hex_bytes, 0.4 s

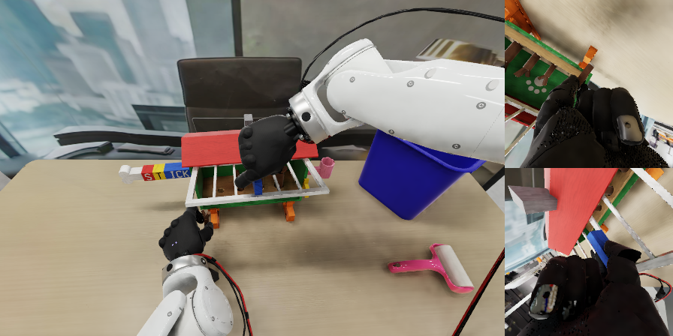R 4 353 313, 0 98 19, 100 -1 5, 10, tips -13 -141 199, -12 -155 192, -21 -125 110, -6 -125 109, 8 -117 98. L -112 496 302, 50 45 74, -84 5 54, 8, tips -5 136 201, 1 148 191, -19 123 108, -9 124 94, 8 116 92. Camera 612, 0 72 69, 100 0 0

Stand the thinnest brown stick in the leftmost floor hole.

800800800800800800FFF8008008008008008008008008008008008008008008006C380E9206BF691703FFF800800800800800800800800800800800800800800800
